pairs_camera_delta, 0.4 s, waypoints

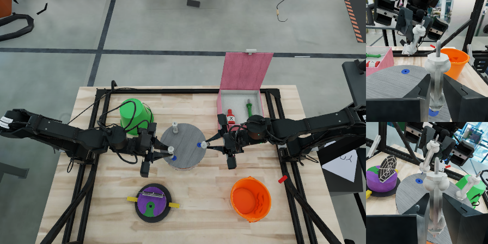R 83 81 703, -94 21 28, -18 -98 12, 13. L -47 107 700, 98 16 12, -8 87 -48, 13. Camera 919, -2 -44 -90

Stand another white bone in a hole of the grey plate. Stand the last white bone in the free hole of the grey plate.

R: position x=-5 y=-6 z=+4 rotation rx=-6.3 ry=-3.4 rz=+4.9 grip=-13 | L: position x=+6 y=+3 z=+4 rotation rx=+2.4 ry=+3.4 rz=-0.9 grip=-13
